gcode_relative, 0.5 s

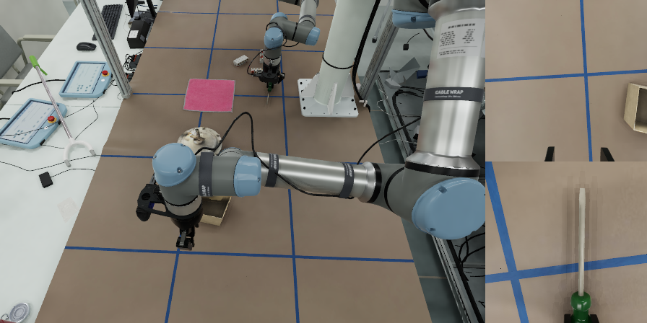R 270 -58 27, -3 -20 -98, 99 -16 0, 23. L 513 834 276, 4 4 -100, -8 -100 -4, 50. Camera 371 1118 1002, 2 -58 -81, -100 -3 0

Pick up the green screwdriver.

T1 G91 G1 X0.0 Y-0.4 Z19.1 A0.0 B-3.8 C-17.3 S0.0
T2 G91 G1 X-0.4 Y-0.2 Z10.7 A0.0 B0.0 C0.0 S50.2
